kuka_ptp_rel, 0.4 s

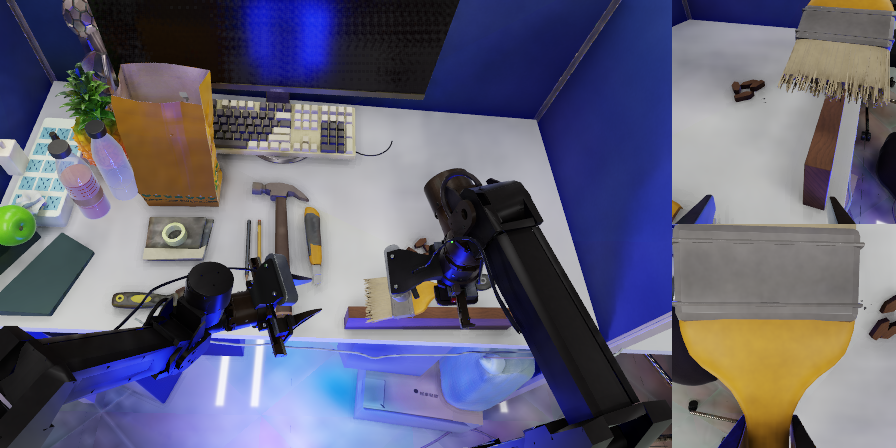R joints 11 90 89 -88 7 -77, 273 -268 185, 4 -12 -99, 100 -1 4, 20. L joints -39 102 42 41 33 13, 290 -55 112, 26 -93 -26, -96 -26 -2, 53. Camera 0 -5 846, 50 -12 -86, -7 -99 10

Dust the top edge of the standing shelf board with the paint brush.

R: PTP_REL {A1 6.96, A2 2.18, A3 -6.37, A4 5.08, A5 7.18, A6 7.41}
R: GRIP(0.0)
L: PTP_REL {A1 -4.15, A2 15.78, A3 17.58, A4 -11.32, A5 6.37, A6 8.10}
L: GRIP(50.2)
